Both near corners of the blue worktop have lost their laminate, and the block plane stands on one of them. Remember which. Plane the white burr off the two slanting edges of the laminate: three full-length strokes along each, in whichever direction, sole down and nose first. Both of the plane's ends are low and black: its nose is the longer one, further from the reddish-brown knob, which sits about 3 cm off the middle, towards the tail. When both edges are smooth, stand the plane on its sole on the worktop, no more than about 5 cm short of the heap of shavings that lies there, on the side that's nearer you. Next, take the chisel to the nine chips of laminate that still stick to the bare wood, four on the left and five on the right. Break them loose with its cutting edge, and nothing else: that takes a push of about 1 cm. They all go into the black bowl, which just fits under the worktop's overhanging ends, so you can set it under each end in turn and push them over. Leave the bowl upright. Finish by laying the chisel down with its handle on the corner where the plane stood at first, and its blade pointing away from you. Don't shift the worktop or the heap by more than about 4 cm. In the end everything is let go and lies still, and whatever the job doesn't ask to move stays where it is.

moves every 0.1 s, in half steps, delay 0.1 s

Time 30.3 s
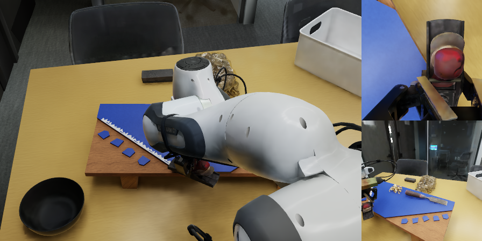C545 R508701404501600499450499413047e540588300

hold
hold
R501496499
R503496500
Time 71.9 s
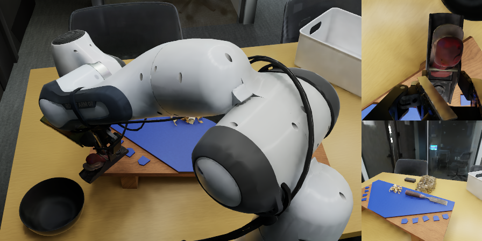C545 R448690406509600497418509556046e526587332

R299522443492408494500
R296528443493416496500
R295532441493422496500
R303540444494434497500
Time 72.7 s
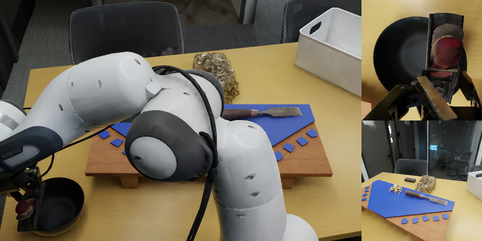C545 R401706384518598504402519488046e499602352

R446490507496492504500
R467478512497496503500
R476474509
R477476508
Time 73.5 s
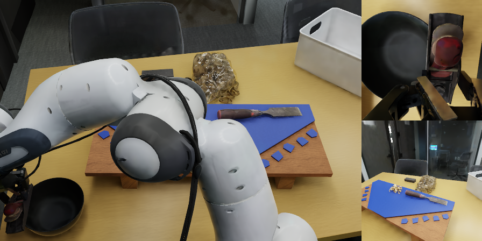C545 R393707385517598503403517484046e493607355

R496498496
hold
hold
hold
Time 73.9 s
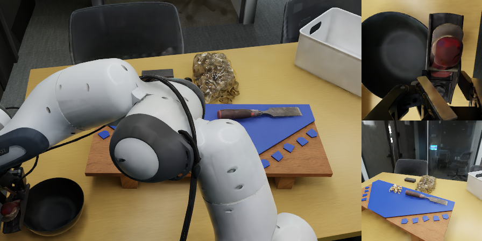C545 R392706384517599503403517484046e493607355

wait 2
R503508500
R504518499
R509540497
R510560496
R510570499
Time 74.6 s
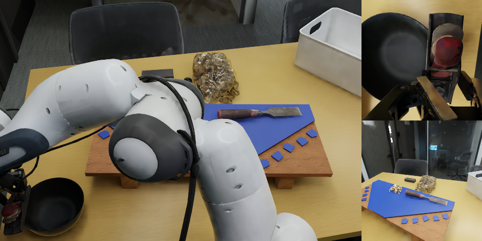C545 R392709383518598502403518483046e492608355

R510574502
R520574503
R524576505
R525580506
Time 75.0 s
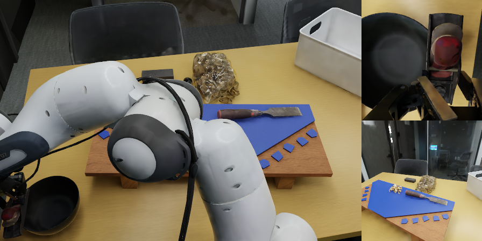C545 R391710383516599502403516483046e492609355

R525582506
R527580505501502499460
R525578503501502499460
R525576503501502499460
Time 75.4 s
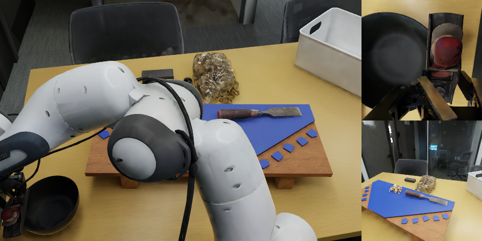C545 R391710383516599502403516482046e492609356

R525576503
R527576502
R527576502
R525566503
R524558505
R511540526501500499490
R497522547501498499490
R481510593501490499490
R463500635500482497490
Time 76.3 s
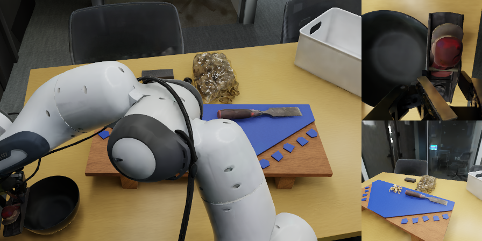C545 R391710385516599503403516482046e491610356

R455496664500474497490
R450494677499468499490
R458496673500468500490
R463498667500466500490
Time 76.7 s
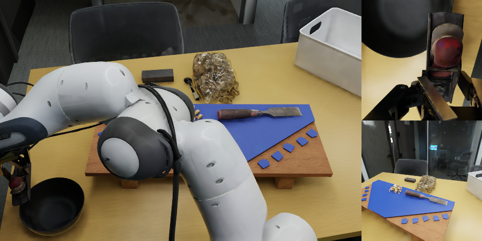C545 R387708408516599505406517469046e486619362

R471500632500474500490
R476502603500480500490
R476504559500488500490
R478502529501492501490
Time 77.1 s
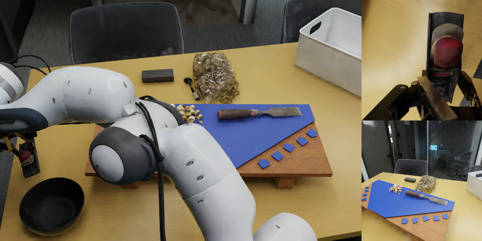C545 R386708428516599506411517457046e481632368

R480500511
R486498505
R491494505
R493496507
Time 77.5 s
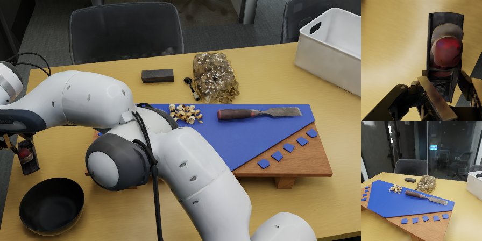C545 R384709430515599506412516455046e479636368

R496498507
R497500506
hold
hold
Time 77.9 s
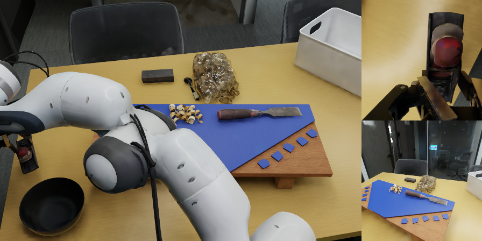C545 R383708431515599507412516455046e478637368

hold
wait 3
R507484499
R516468499500498500490
R545438501500490500490
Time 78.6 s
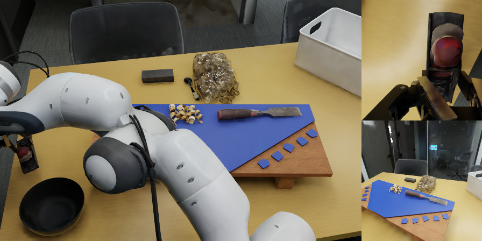C545 R383708431515599507412517455046e478637368

R575412503499484501490
R619404503497474503490
R653410498496468504490
R678432490494462506490
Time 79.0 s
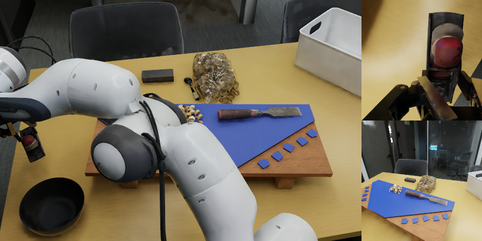C545 R390697435513599509416516448046e485627368

R696456479493458504490
R706482467491454503490
R710502460491450503490
R706506461493450504490
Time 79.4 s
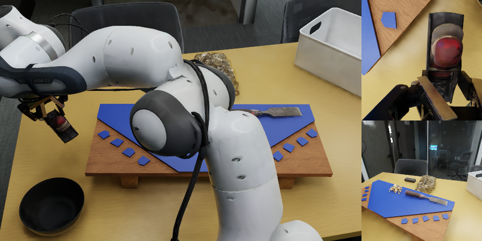C545 R413687440509599508430512430046e505607366

R702504465494448506490
R699502468496448507490
R695500469497450508490
R690502474498452507490
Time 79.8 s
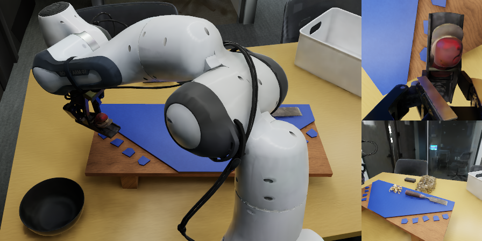C545 R440687440505600504452506412046e520595355

R689504478498452507490
R687508482498456507490
R683512483498458507490
R680520486498462507490
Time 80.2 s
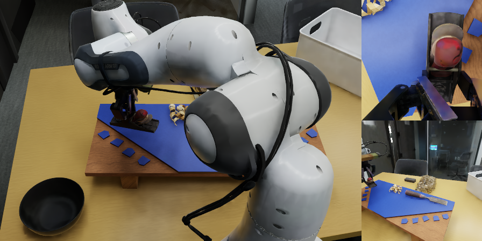C545 R467686440503600501477502403046e528589343

R674528486500466506490
R653544487501474507490
R635556488503480506490
R591562485504490507490
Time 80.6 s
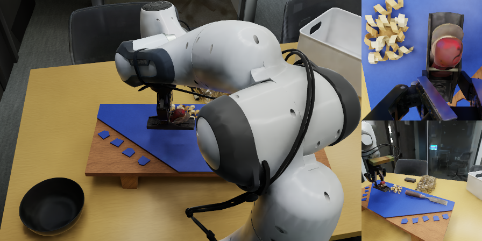C545 R492690442503600498496498400046e532587336

R557562484504496507490
R527552482506500506490
R509544483506504506490
R503534489506504506490
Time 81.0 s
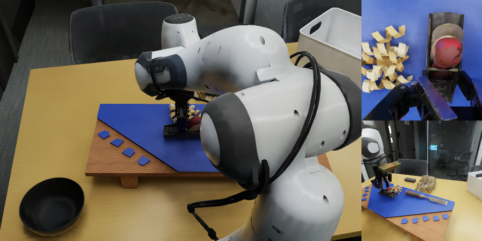C545 R501697441502600498501498400046e533587336

R502528490504506504490
R502522493504506504490
R502518493504506504490
R502516493504506504490
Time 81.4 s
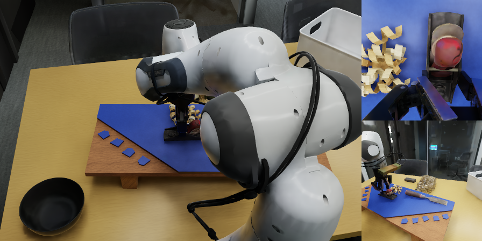C545 R501700440502600498502498400046e533587336

R502514493504506504490
R502514493504506504490
R503514494504506504490
R502510493504506504490
R503506494503504503490
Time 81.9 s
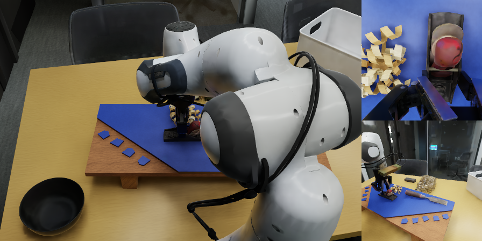C545 R501701441501600499501499400046e533587336

R502502493
R502502493
R502502493
R502502493
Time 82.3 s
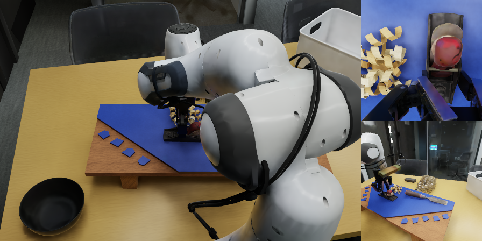C545 R501701440500600501500501400046e533586336

R502502493
R502502496
R502502496
hold
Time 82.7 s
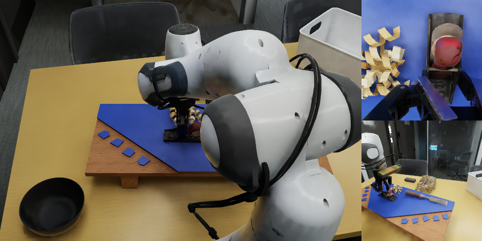C545 R502701440500600501500501400046e533586335

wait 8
R500500497499500499520
R500500497499500499520
R500500497499500499520
R500498503500500500514
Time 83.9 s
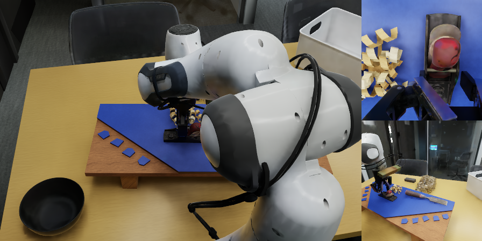C545 R502702439500600499500499400057e533586335

R497482508503500500505
R498466510
R494432508
R490400507
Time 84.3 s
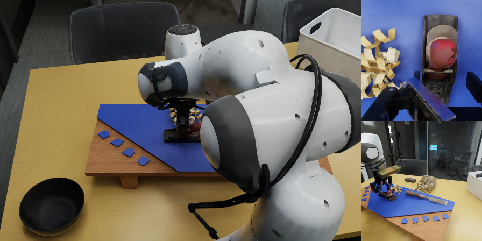C545 R502701438501600499500499400066e533586334

R461384493504508502500
R431382477503516503500
R387412453506528503500
R354442437507540502500
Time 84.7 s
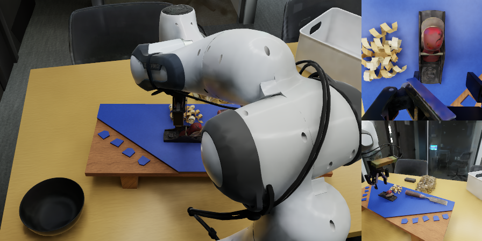C545 R498686436501600500495500400066e533585327

R333476427507550502500
R328498421507560502500
R331514421508568500478
R334522424508572500478
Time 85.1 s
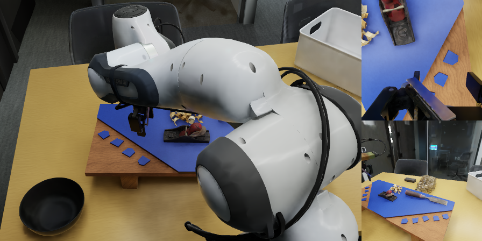C545 R473682424503600503471504404065e530585322

R333530429510576499480
R330534438511576497491
R323538448511578497500
R314540450509578497500
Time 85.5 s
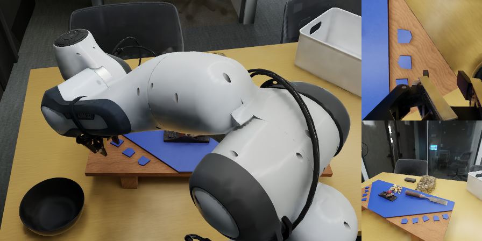C545 R451686408508600506437510423044e526586323

R310544449506576500500
R310548446501574499500
R309552444499570499500
R308558443497566497500
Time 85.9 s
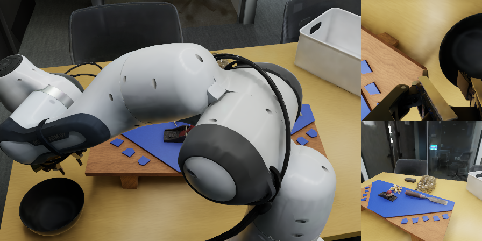C545 R427691396513599509414515452044e519589337

R316570446494556497500
R326580450494548497500
R362580468494534497500
R393572483497524497500
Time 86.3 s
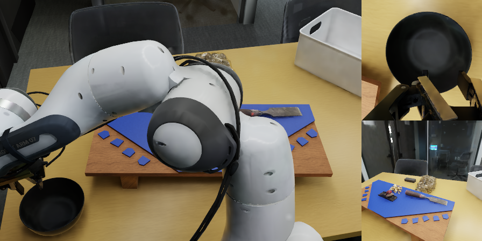C545 R403699385515599505404516476044e506599353

R432550501499514496500
R457528513500508497500
R473512518
R481506518
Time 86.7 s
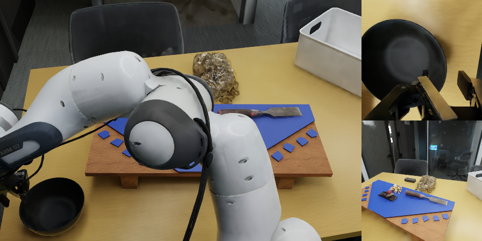C545 R395706382516599501403516482044e497607359

R484506515
R487508512
R487510510
R489510505
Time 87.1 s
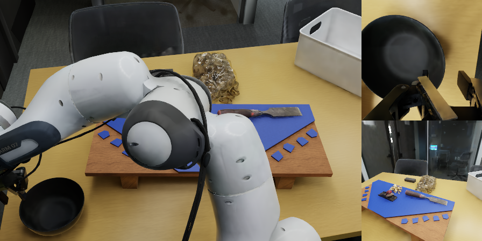C545 R394705383516599502403517483044e496608359

R493508504
R497502503
hold
R503496500
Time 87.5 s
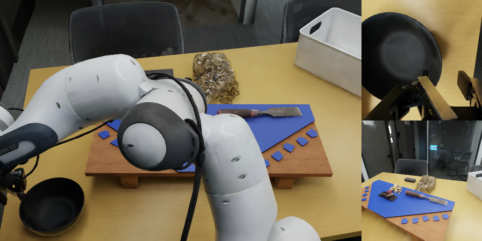C545 R392707384517599502403517483044e495609360

R504496499
R503498497
R503498497
R503498497
R504498499
R504498499
R504498499
R506506497
R506516497
R510538496
R511558497
R510570502
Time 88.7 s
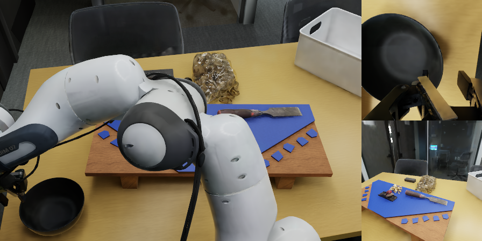C545 R394709383518598502403518483044e494610360

R506574503
R500562503
R496550501
R493534501
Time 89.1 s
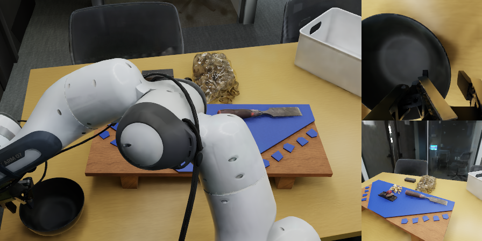C545 R396717383519598502403519483044e494611361

R491526503501502507500
R490518501501502507460
R491514503501500504460
R491510503501500504460
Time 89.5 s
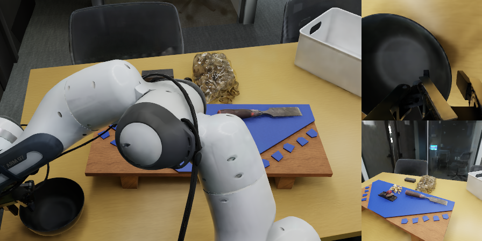C545 R396719383519598502403519483037e494611362

R491508503501500504468
R491508503501500504478
R491508503501500504488
R490500504
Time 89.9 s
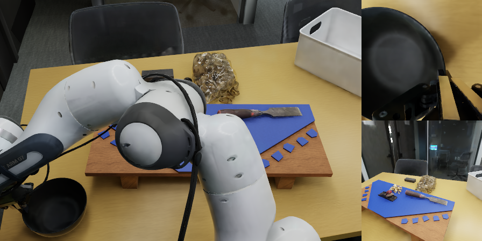C545 R396719383519598502403519483003e494611362

R487492504
R477474525501498504500
R464456546501496504497
R447448589500488503497
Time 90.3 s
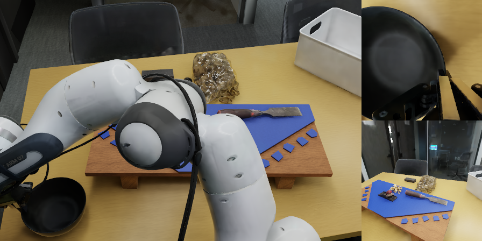C545 R394718384517598503403518484003e494611362

R440450623497478500497
R441466653496470498497
R443486670494464497497
R453502671493462498497
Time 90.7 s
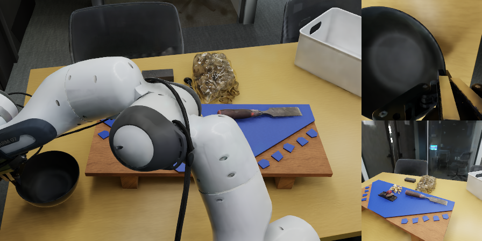C545 R389708402516598507405517475003e490616364

R462510666493462498497
R470512634493470498497
R476512603494476500497
R480510560494484500497
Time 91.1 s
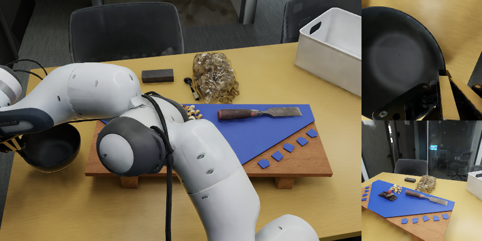C545 R386707425515598509410517460003e484629369

R484508529496490498497
R488504514499494499497
R491504508
R496504507
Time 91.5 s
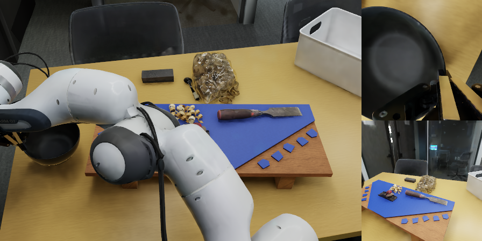C545 R384708430515599508411517457003e480636370

R500504508
R500504508
R500504508
R498502504
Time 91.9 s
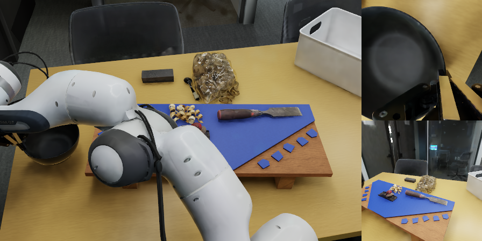C545 R384708430515598508412517456003e479637370

hold
hold
hold
hold
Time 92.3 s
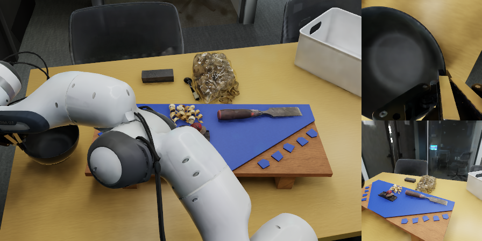C545 R383708431515599508412517455003e479638370

R504496516497494500497
R506494536493488501497
R514504561493484501497
R519516578491482503497
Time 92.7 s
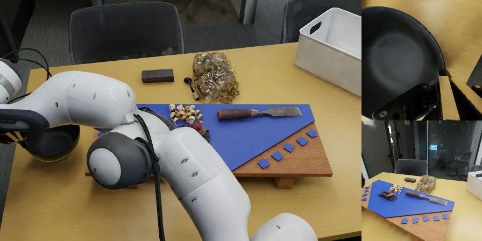C545 R384707433516598507414517452003e478640370

R521538566493488504497
R519552546494494506497e516516526
R518554522497498506497
R517546509498498504497
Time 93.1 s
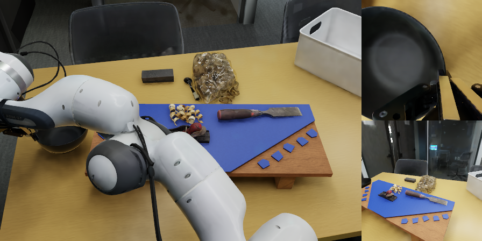C545 R389712442516599506417516446003e477647372

R525530501
R534516492
R543502490
R551494487
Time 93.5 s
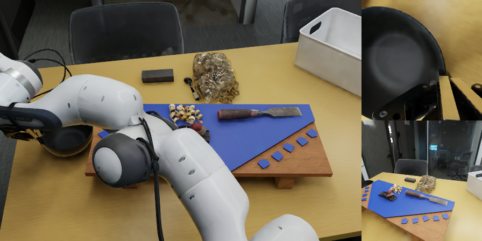C545 R391718445515599506418516445003e480645375

R556492483
R557492479498504504497
R556494474498504504497
R556496472497506506497
